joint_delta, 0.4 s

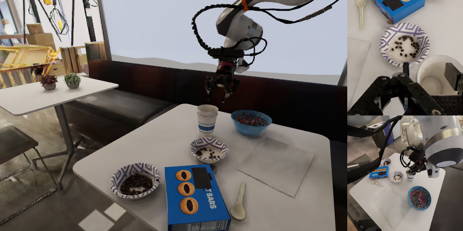R joints -27 44 -4 -80 38 96 44, 611 -174 182, -4 68 -73, 100 4 -3, 55. Camera 331 519 444, 53 -74 -42, -82 -57 -1

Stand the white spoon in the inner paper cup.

R547373501248509644435501
